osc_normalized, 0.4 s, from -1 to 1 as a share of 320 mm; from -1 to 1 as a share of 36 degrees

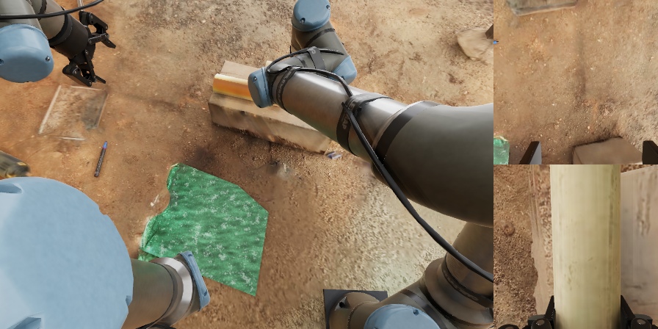R 684 -154 185, 29 -14 -95, -92 24 -32, 52. L 572 365 346, 36 -8 -93, 90 -22 36, 87. Camera 82 -8 834, 42 3 -91, 3 -100 -2

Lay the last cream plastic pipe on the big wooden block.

[-0.001, -0.002, -0.009, 0.000, 0.000, 0.000, 0.72, 0.000, 0.000, 0.000, 0.000, 0.000, 0.000, -1.00]
